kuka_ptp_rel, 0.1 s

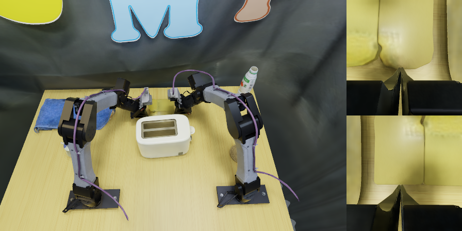R joints 21 122 86 -31 -47 -61, 392 -44 61, -2 79 -62, 100 4 2, 0. L joints -14 119 78 -30 48 63, 390 104 44, 4 -78 -62, -100 -6 2, 0. Camera -169 -14 923, 53 -2 -84, -3 -100 0

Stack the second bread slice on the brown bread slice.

R: PTP_REL {A1 -0.04, A2 0.06, A3 0.15, A4 -0.07, A5 -0.05, A6 0.24}
L: PTP_REL {A1 -0.02, A2 0.00, A3 0.16, A4 -0.29, A5 -0.81, A6 -0.23}
